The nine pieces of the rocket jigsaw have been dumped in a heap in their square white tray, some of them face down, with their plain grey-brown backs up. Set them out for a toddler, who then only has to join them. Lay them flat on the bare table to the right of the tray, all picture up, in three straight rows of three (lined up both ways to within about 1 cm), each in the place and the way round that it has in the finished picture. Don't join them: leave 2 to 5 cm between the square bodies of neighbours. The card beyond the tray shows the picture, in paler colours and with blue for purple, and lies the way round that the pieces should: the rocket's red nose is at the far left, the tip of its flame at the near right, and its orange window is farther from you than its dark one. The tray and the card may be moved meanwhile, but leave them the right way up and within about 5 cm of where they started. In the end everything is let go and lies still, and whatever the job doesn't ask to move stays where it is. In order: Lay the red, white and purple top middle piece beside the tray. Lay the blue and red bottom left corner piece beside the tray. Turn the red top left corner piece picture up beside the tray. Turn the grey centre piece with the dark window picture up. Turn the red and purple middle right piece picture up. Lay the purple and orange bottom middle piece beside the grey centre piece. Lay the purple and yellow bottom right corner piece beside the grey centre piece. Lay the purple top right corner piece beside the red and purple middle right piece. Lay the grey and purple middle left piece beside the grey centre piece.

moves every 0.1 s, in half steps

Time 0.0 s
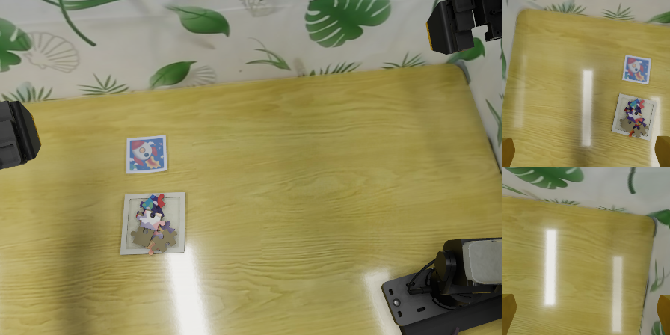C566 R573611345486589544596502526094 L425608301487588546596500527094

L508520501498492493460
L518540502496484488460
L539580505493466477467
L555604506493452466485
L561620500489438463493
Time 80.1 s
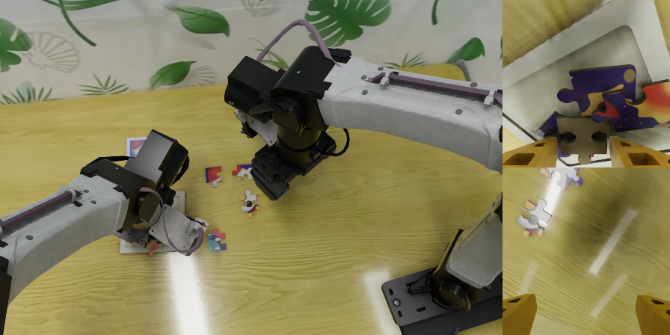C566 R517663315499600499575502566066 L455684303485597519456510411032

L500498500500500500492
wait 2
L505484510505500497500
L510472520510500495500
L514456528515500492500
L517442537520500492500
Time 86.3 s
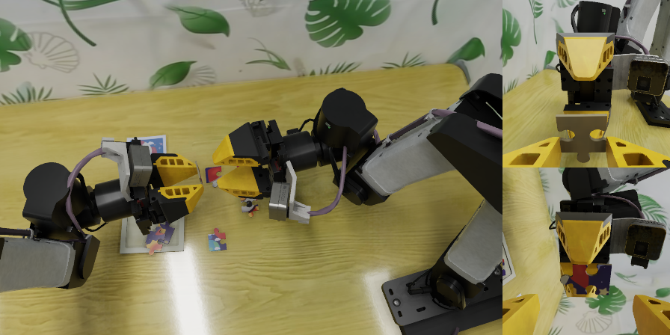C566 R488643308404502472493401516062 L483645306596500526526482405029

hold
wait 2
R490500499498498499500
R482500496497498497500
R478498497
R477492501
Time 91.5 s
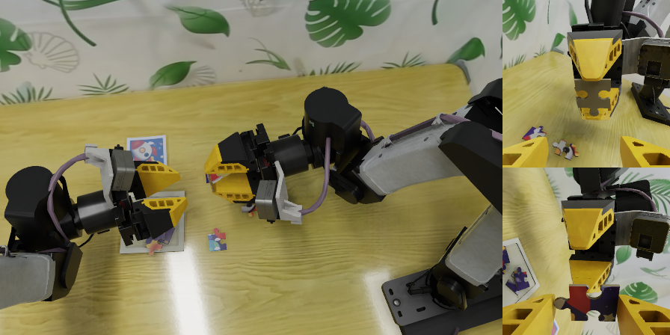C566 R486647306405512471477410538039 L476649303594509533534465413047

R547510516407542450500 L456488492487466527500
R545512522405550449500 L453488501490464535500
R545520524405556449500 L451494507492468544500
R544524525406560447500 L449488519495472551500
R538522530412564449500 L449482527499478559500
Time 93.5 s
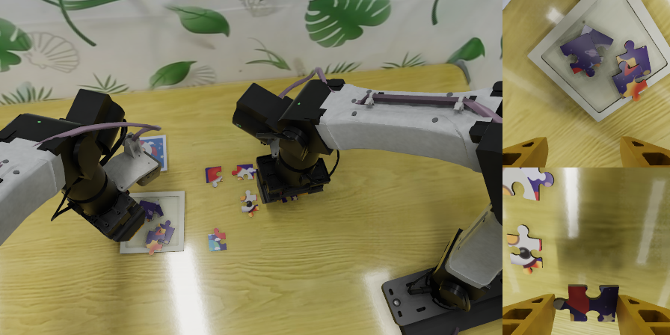C566 R516676311492600495597509522039 L448668298502600497579496439047

R500520519512530483500 L509486511504506501500
R496528511510516489500 L511486512504506501500
R498530506509508492500 L509488510504506501500
R498528506508504496500 L505492504
R506520502506500496500
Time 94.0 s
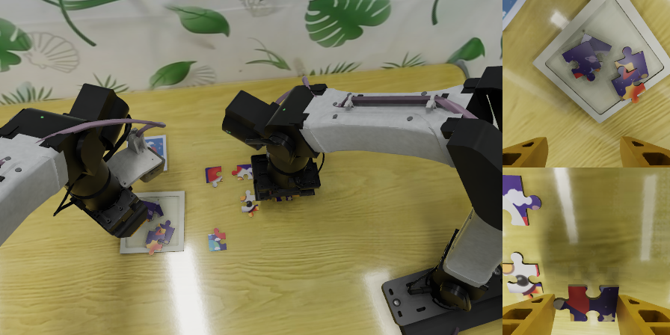C566 R514680313495600499599505512039 L449667299501600499578498437047

R513518498503500492500
R516518497503498491500
R516516497503498491500
R516516497503498491500
R514514496503498492500
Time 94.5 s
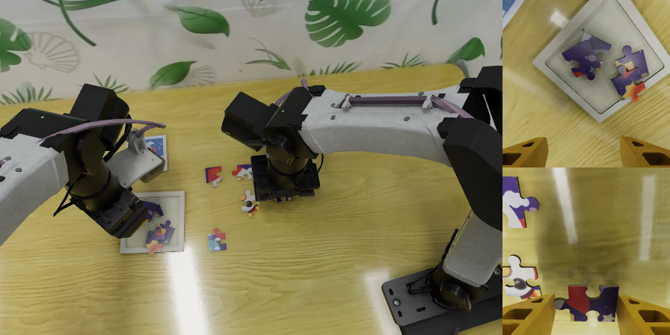C566 R514681313496600499599504512039 L449667299501600498578498437047

R511512498503498492500
R509508499
R504504501
hold
hold
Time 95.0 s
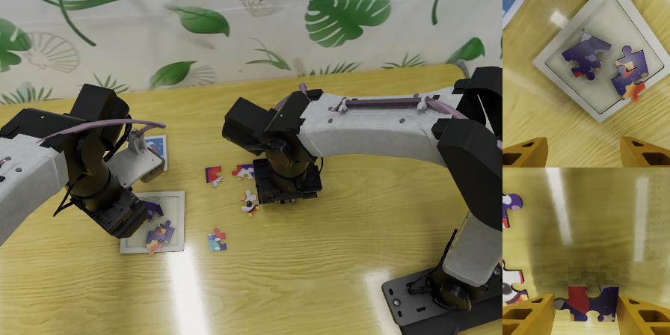C566 R516682313499600501599501512039 L449667299501600498578498437047

hold
hold
R499506497
R497512497
R497514495500502500500
R500516494
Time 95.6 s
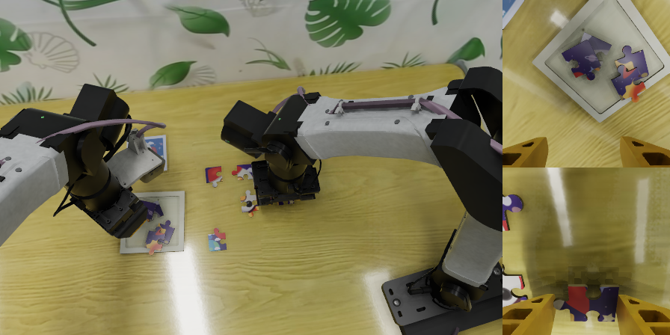C566 R515684313499600501599501513039 L449667299501600498578498437047

R499516496
R501512496
R501508498
R501506498
hold
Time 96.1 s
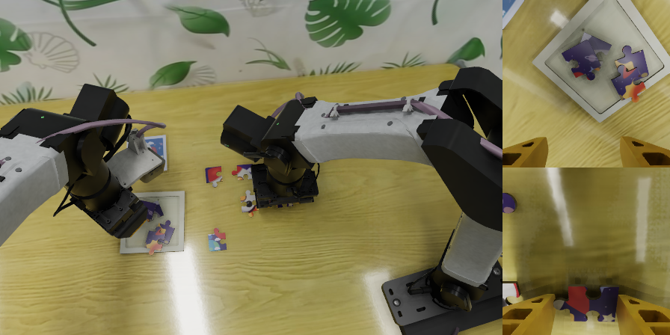C566 R515686312499600501599501512039 L449667299501600498578498437047

hold
R503500499500500500516
R503500499500500500516
R503500499500500500510
hold
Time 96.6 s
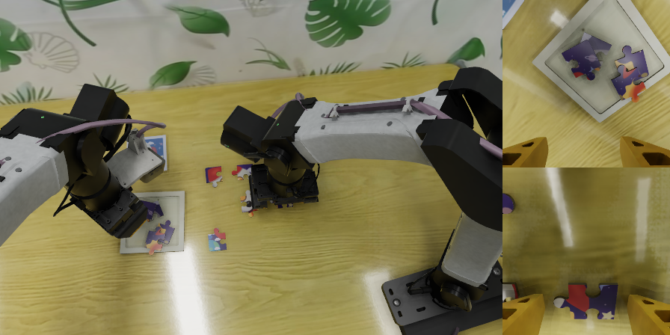C566 R515686312499600501599501512055 L449667299501600498578498437047

hold
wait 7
R492488504503500505500 L505504497500514500515
R482474511506500508500 L510508495500530500515
R474460514508500513500 L521516488502562501507
R466446520511500518500 L526522479502588501500
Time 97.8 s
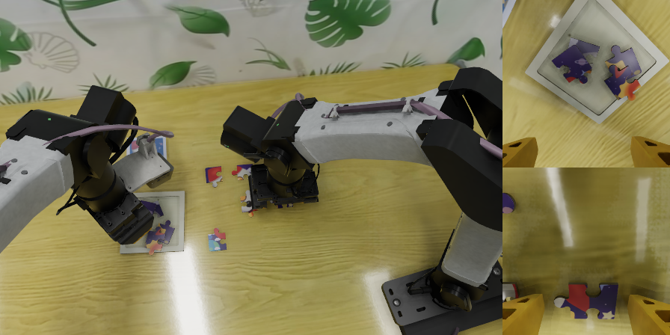C566 R515686312498600502599501512055 L451667299501600499565499424062

R475428523511498518500 L530532474502608501500
R488414523509494516500 L526534473499616502500
R525394532508474509500 L523538474499614504500
R554380539507452504500 L518538477501612504500
R581384553507438504500 L511534479499590504500
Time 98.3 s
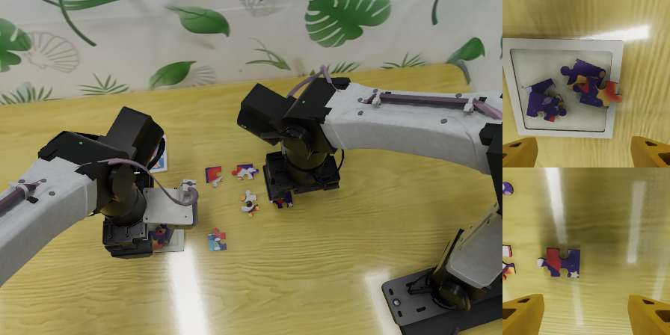C566 R523673314500600501598500522055 L457672295500600501503501400062

R591394556506426506500 L504528482499568504500
R597414552503422505500 L502536488499542502500
R596424547502422507500 L500546487497524501500
R569438540503432509500 L499548485495512503500
R544446532505444510500 L498546482492506504500
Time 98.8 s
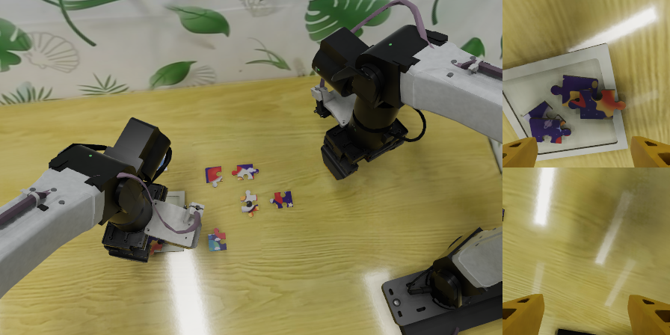C566 R545662321502600496584500555055 L458676295501600504481504402062

R515456524505460510500 L497540484492504504500
R500464519507474511500 L494536481491502503500
R492466518509486511500 L493532483491502503500
R490468516509492510500 L493530483491502503500
R490468516509496510500 L492530485491502503500
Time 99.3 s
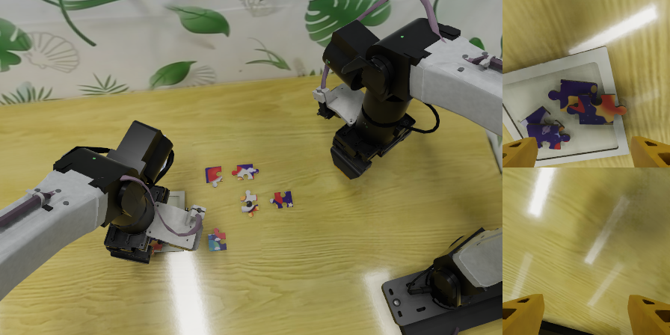C566 R547661321502600495576501565055 L458677295501600504480504402062

R490468516508496509500 L494528485491502503500
R493474515506498508500 L494522485493500502500
R496486507503498505500 L498512493
R497496501 L499504496
R496498499
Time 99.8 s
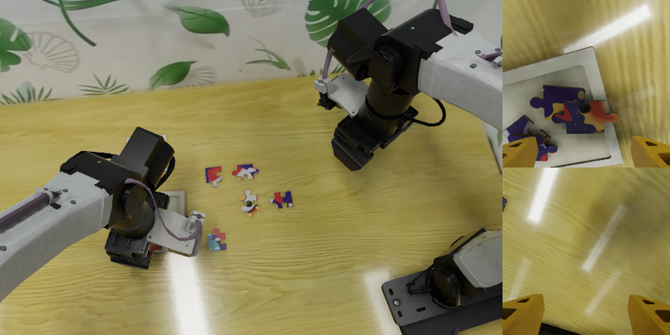C566 R546657324499600499575501566055 L458680293499600500479500402062

hold
hold
hold
hold
hold
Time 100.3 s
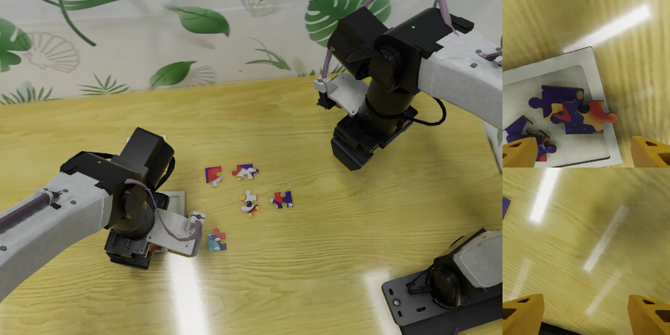C566 R546657324498600499575502567055 L457680293499600500479500402062

L504508499
L509512499
L508512496
L508514494
L508516496
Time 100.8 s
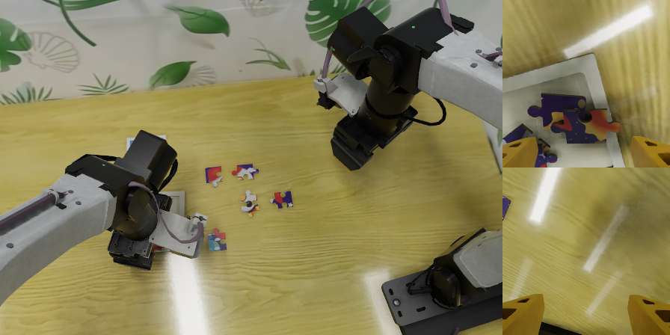C566 R546657324498600499575502567055 L458683293500600501478501402062

L508512496
L506510496
L505510497
L505510497
L503508497
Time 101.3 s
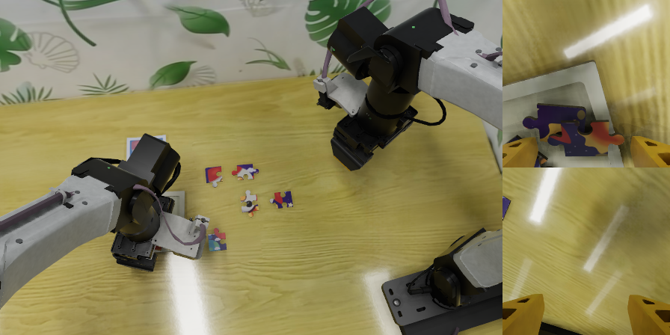C566 R546657324498600499575502567055 L459685293500600501478501402062

L503504497
L505502497
L503502497
L503502497
hold
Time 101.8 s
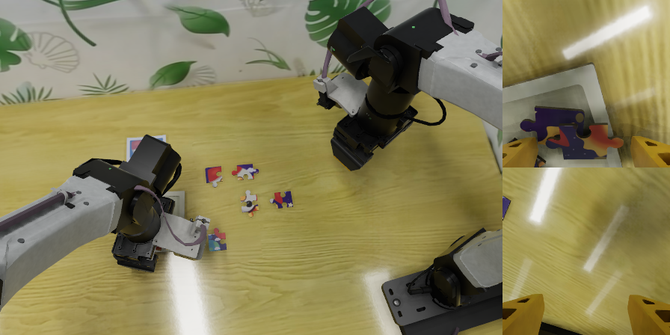C566 R546657324498600499575502567055 L459685293500600501479500402062

hold
hold
hold
hold
L500500500499500502492
L500500500499502502492
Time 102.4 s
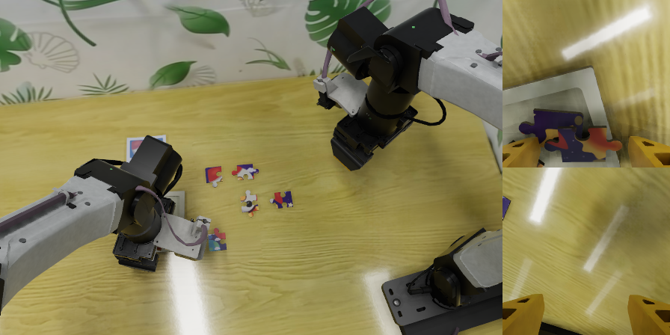C566 R546657324498600499575502567055 L459685293500600500479500402057

hold
hold
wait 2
L499498502502500501492
L499498504502500501492
hold
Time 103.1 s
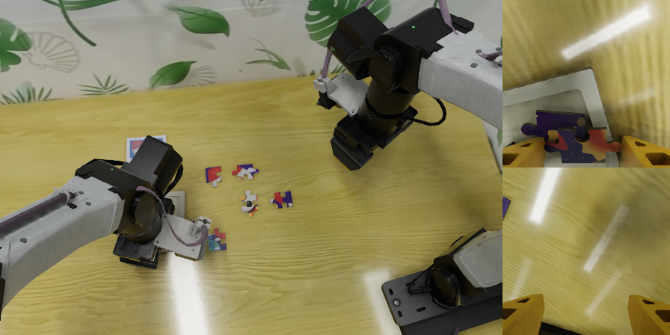C566 R546657324498600499575502567055 L459685293500600500479500402050

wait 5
L504486512507500498500
L509472522512500496500
L514458532517500493500
L518444540522500491500
L515430530513500494500
L508424513501500498500
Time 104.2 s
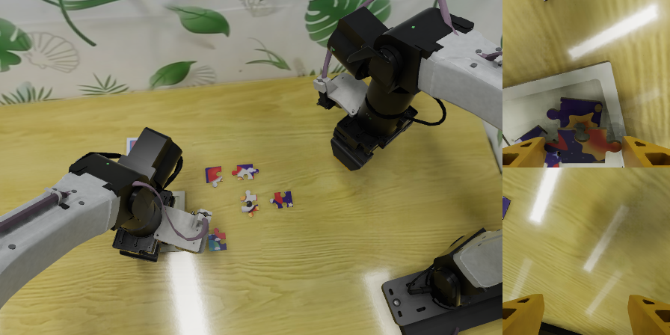C566 R546657324498600499575502567055 L460680295500600503479503402050

L506436508496500501500
L508448509498500499500
L507464511
L507476511506500496500
L506482508506500496500
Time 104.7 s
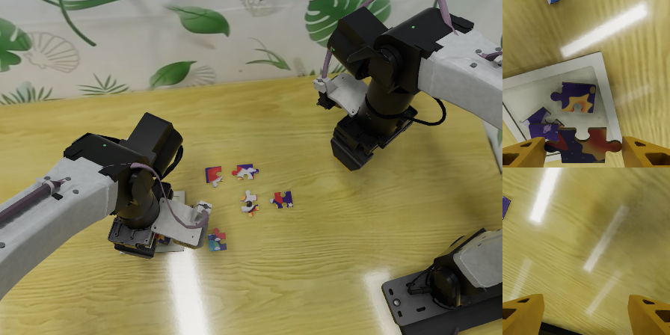C566 R546657324498600499575502567055 L460674295498600499479498402050

L506482508506500496500
L506482508506500496500
L506482508506500496500
L506482508506500496500
L506484508
L505490504
L502496501
hold
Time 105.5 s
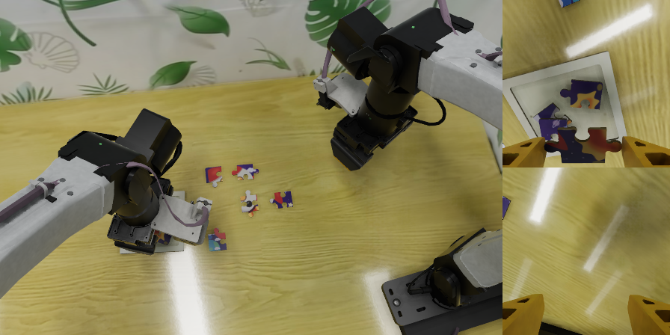C566 R546657324498600499575502567055 L461672296499600501479501402050

hold
L513498500498486499500
L522498499499470497500
L544498500499440497500
L560504497497414497500
L571508496494396498500
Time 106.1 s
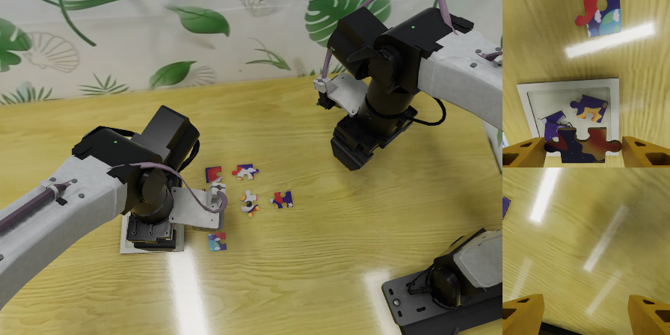C566 R546657324498600499575502567055 L468669297501600504504504400050

L570518494492384499500
L568522493492378499500
L565522495492376499500
L565524495492374499500
L567528495491374501500
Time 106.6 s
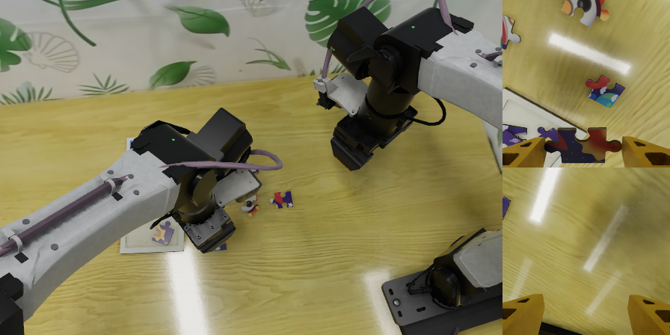C566 R546657324498600499575502567055 L484669296503600503566500425050

L567532495493374502500
L565534495493374502500
L558540496492378504500
L554544497492384504500
L535546495494406506500
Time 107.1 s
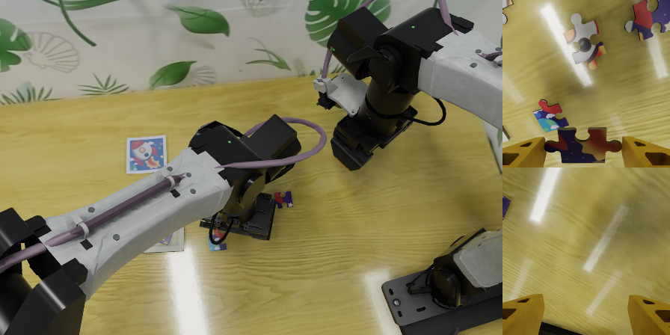C566 R546657324498600499575502567055 L498672296503600502599497485050

L521544494494428506500
L511550498496454505500
L509558499496472505500
L508562496497484508500
L501564490495492509500
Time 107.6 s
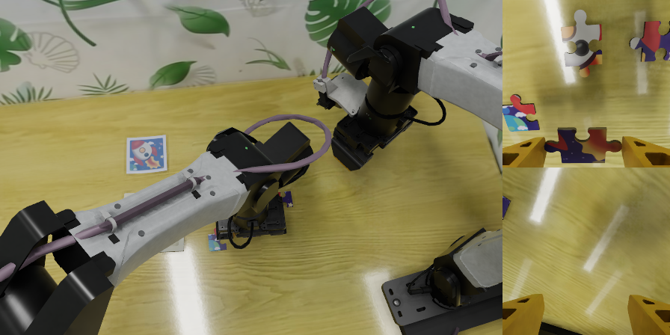C566 R546657324498600499575502567055 L502676297504600502600496509050

L495554490495494509500
L489546490495496509500
L485544489494496511500
L485544489494496511500
L483544488494498511500
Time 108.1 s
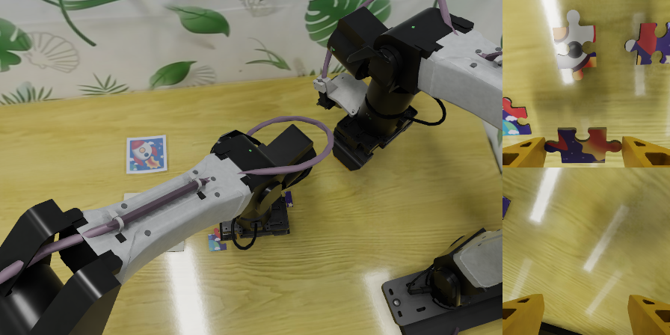C566 R546657324498600499575502567055 L503677297505600502599495510050

L483544488494498511500
L485536489494498511500
L491520495497498508500
L496506499
hold
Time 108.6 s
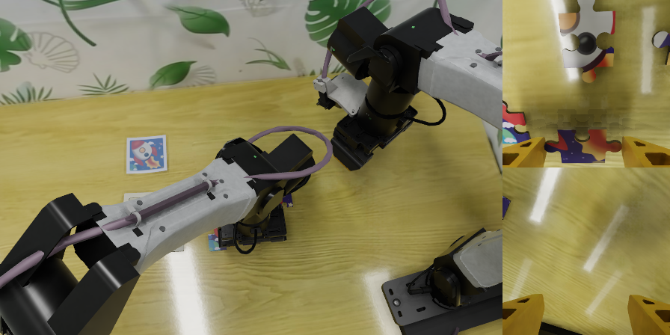C566 R546657324498600499575502567055 L501682295501600499599500511050

hold
hold
hold
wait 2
L504506499
L507512498
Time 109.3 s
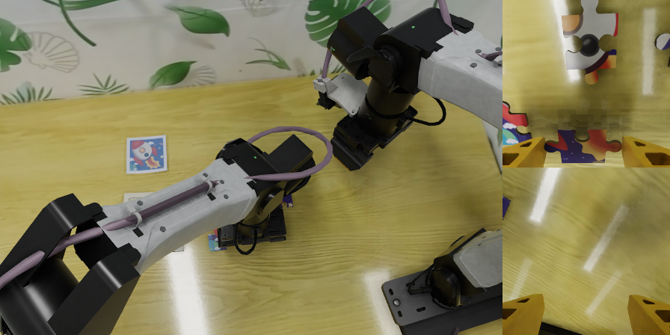C566 R546657324498600499575502567055 L501682295500600500599500511050

L509516499
L505520497
L505520497
L503516499
L501512498
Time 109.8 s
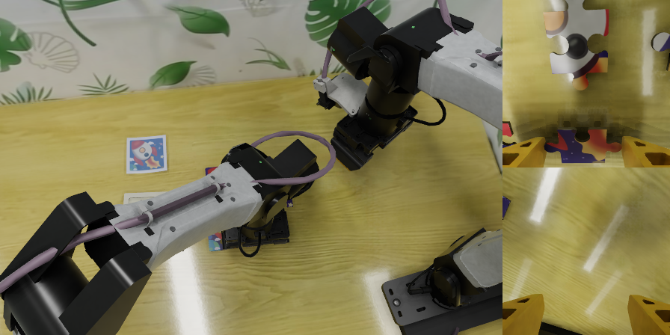C566 R546657324498600499575502567055 L503685295500600500599500511050

L501510498
L500508500
L500508500
L500506500498500499516
L500506500498500499516
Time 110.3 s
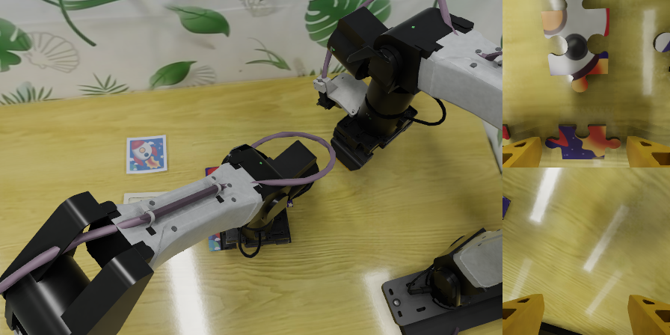C566 R546657324498600499575502567055 L503686295500600500599500511060

L499506497498500499509
L499506497
L499504497
hold
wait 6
R518496504 L508488509503500497500
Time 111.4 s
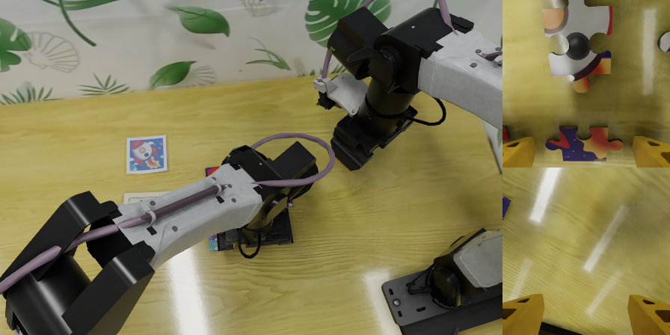C566 R546657324498600499575502567055 L503686295500600500599500511065

R533494509 L514474515507500492500
R560486516 L521460520510500489500
R577480522 L527446526513500485500
R566478518505494504500 L503428522513506487475
R546480513507490504500 L480410521512510489475
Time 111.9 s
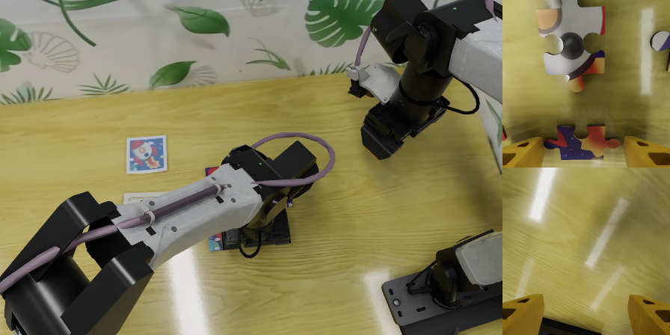C566 R558655327499600497578502563055 L503685295502600500599498510047

R523484508506490502500 L415402514511530493488
R510488501504492501500 L353412510508548501500
R504490501504494501500 L318446502503560505500
R503490503506496502500 L321474499502568507500
R501490503 L368492496501562504500
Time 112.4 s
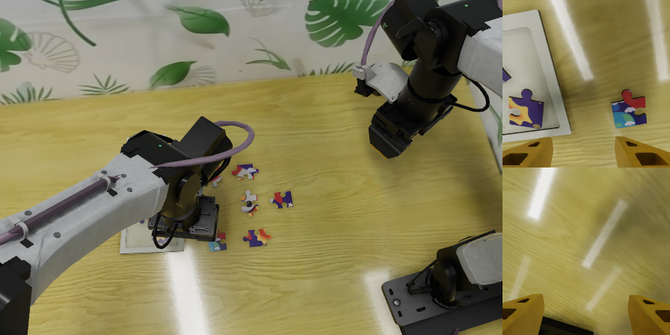C566 R560655328499600497576503565055 L476676295502600499600498491041

R502490501 L410498497501554503500
R502490501 L456504506506538500500
R502494501 L476510509509524499500
L488508511509514499500
L489506509506506500500
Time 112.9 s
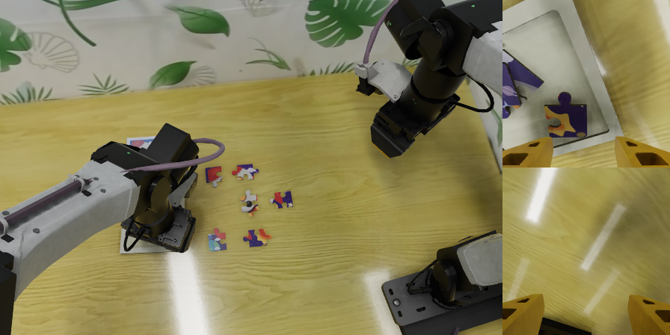C566 R560654328498600499575502566055 L466682294501600497595498469041

L489498509506504500500
L489496507
L491492508
L493490508
L493490508
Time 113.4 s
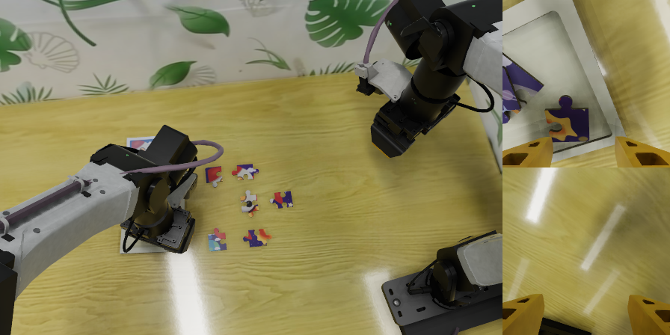C566 R560654328498600500575502566055 L465682294501600498595498468041

L493490508
L493490508
L496490507
L498492506
L501492504
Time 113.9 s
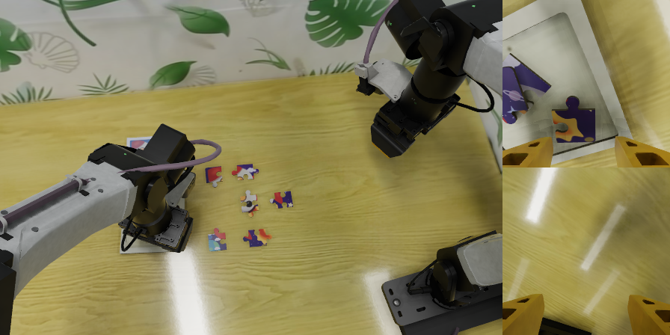C566 R560654328498600500575502566055 L464682295500600498595499468041

L501492504
L501494503
L501496503
hold
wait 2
L497506503
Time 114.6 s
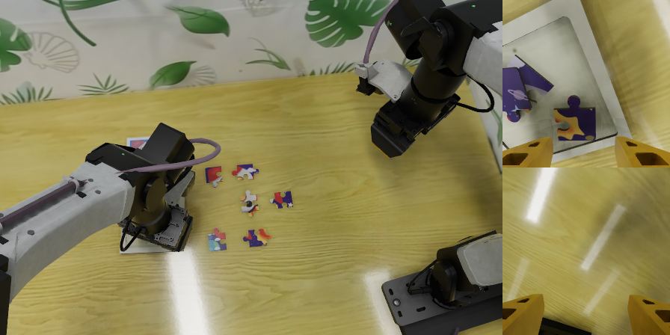C566 R560654328498600500575502566055 L464681295501600499595499468041

L494510504499498497500
L495512503
L494518498
L496524494
L497522491494502500500
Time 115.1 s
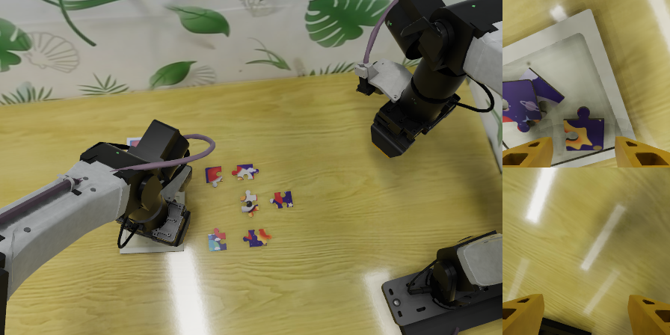C566 R560654328498600500575502566055 L464682298502600502595499469041

L498524489492502499500
L498526489492502499500
L498526489492500499500
L498526487491500501500
L499524485491500501500
